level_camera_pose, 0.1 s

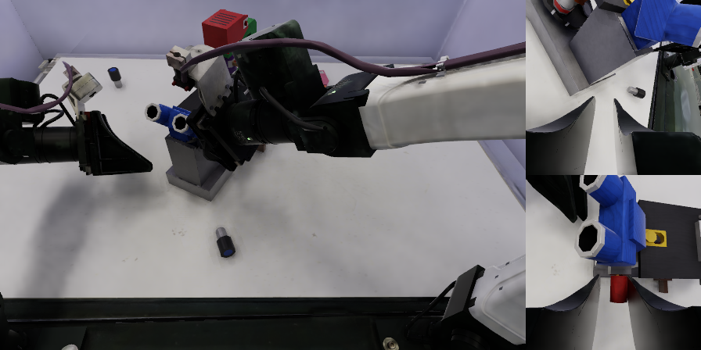R -69 345 354, -73 51 45, 43 -18 89, 33. L -199 398 361, 94 19 28, 33 -66 -67, 23. Camera 483, 2 76 65, 100 -3 0
R483586339427551545543482589033 L450599340594519528533434433023

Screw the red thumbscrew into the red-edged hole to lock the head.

R484585339433544560540454579033 L450599340594519528533434433024
